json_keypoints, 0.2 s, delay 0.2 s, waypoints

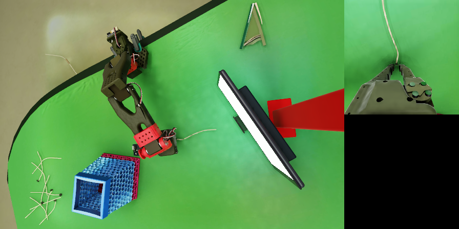R 267 29 12, -1 0 -100, 97 -24 -1, 9. Camera 275 195 557, -15 -25 -96, 35 89 -29
{"arm": {"points": [268.9, 29.4, 132.4, 253.4, 32.3, 12.5, 281.4, 25.6, 12.2]}}

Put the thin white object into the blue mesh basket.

{"arm": {"points": [270.8, 25.5, 169.9, 256.7, 27.9, 50.1, 281.0, 22.0, 49.7]}}
